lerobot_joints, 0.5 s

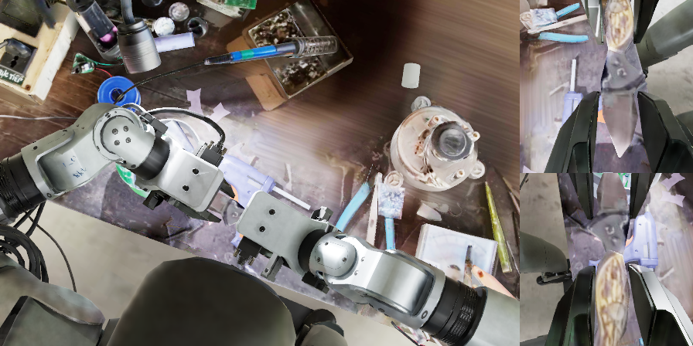R joints -68 -51 61 -38 71 55 -1, 177 17 133, 7 62 -78, 99 -13 -2, 22. L joints -25 67 -26 -25 -24 19 -64, 183 74 127, -11 -74 -66, -99 16 0, 28. Camera 111 -7 1017, 14 6 -99, 39 -92 0
{"right_j1.pos": -68.5, "right_j2.pos": -50.5, "right_j3.pos": 61.3, "right_j4.pos": -38.1, "right_j5.pos": 70.9, "right_j6.pos": 55.1, "right_j7.pos": -1.0, "right_grip.pos": 27, "left_j1.pos": -25.4, "left_j2.pos": 66.7, "left_j3.pos": -26.1, "left_j4.pos": -25.0, "left_j5.pos": -24.2, "left_j6.pos": 19.2, "left_j7.pos": -63.9, "left_grip.pos": 34}

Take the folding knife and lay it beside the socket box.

{"right_j1.pos": -68.5, "right_j2.pos": -50.7, "right_j3.pos": 61.3, "right_j4.pos": -38.1, "right_j5.pos": 70.8, "right_j6.pos": 55.0, "right_j7.pos": -1.0, "right_grip.pos": 46, "left_j1.pos": -25.1, "left_j2.pos": 66.7, "left_j3.pos": -25.9, "left_j4.pos": -25.0, "left_j5.pos": -24.3, "left_j6.pos": 19.5, "left_j7.pos": -64.2, "left_grip.pos": 0}
